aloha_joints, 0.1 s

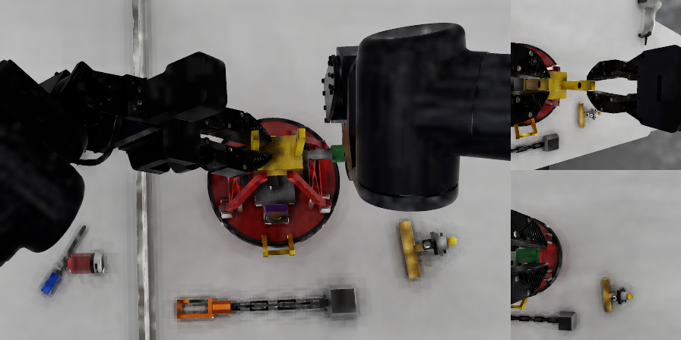R joints -96 -26 112 -98 130 -62 -33, 449 -123 184, 1 0 -100, -100 2 -1, 18. L joints -43 32 -52 -97 10 37 -59, 452 -10 209, -2 -70 -72, -100 2 0, 12. Camera 203 11 1071, 25 -2 -97, -8 -100 0
[-0.744, 0.562, -0.900, -1.691, 0.175, 0.654, -1.035, 0.12, -1.668, -0.454, 1.957, -1.704, 2.270, -1.088, -0.577, 0.18]

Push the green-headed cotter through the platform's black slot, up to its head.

[-0.744, 0.562, -0.900, -1.691, 0.175, 0.654, -1.035, 0.00, -1.662, -0.442, 1.946, -1.697, 2.262, -1.097, -0.571, 0.00]
